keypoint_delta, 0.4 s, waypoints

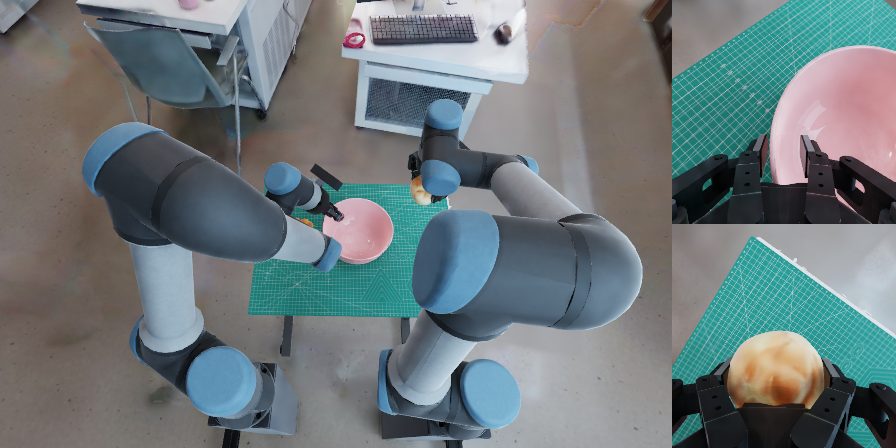R 264 833 604, 9 99 5, 54 -1 -84, 69. L 18 922 581, 45 86 23, 67 -16 -72, 31. Camera 1002, 2 86 51, 100 -2 0

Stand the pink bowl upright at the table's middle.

R500500500521500467479500533 L449435488530492466468507532
